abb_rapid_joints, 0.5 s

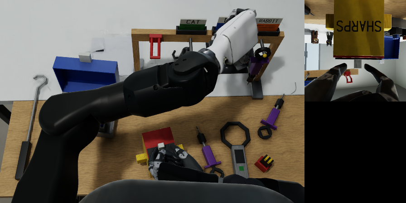R joints -45 -38 69 -35 -112 -9 11, 350 14 138, 90 27 -34, -29 96 -1, 30, tips 7 104 158, 6 155 174, 0 109 113, -18 110 112, -34 114 112. L joints -84 12 -59 12 81 -5 -37, 576 -112 308, 78 6 -62, 27 -93 24, 35, tips 15 89 167, 17 148 174, 13 100 115, 31 105 113, 47 106 109. Camera 103 25 872, 45 3 -89, 7 -100 0
T_ROB_R: MoveAbsJ [-44.6,-38.1,68.8,-35.4,-112.5,-8.7,11.0], vmax, fine, tool0;
T_ROB_R: g_MoveTo 30.3;
T_ROB_R: Set_thumb [7.2,104.0,158.2];
T_ROB_R: Set_index [6.3,154.9,174.3];
T_ROB_R: Set_middle [0.0,108.7,113.2];
T_ROB_R: Set_ring [-18.0,110.4,112.0];
T_ROB_R: Set_little [-33.9,113.7,112.2];
T_ROB_L: MoveAbsJ [-84.4,11.9,-59.2,11.9,80.5,-4.6,-37.4], vmax, fine, tool0;
T_ROB_L: g_MoveTo 35.5;
T_ROB_L: Set_thumb [15.1,89.4,167.3];
T_ROB_L: Set_index [16.6,147.6,174.3];
T_ROB_L: Set_middle [13.2,100.5,115.4];
T_ROB_L: Set_ring [30.8,105.4,113.4];
T_ROB_L: Set_little [47.1,105.7,108.9];

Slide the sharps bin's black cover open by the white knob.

T_ROB_R: MoveAbsJ [-47.2,-37.7,71.3,-32.0,-111.8,-5.0,9.2], vmax, fine, tool0;
T_ROB_R: g_MoveTo 0.0;
T_ROB_R: Set_thumb [7.7,109.6,155.8];
T_ROB_R: Set_index [7.6,145.3,172.0];
T_ROB_L: g_MoveTo 42.2;
T_ROB_L: Set_thumb [15.1,90.1,167.2];
T_ROB_L: Set_index [16.6,147.5,174.3];
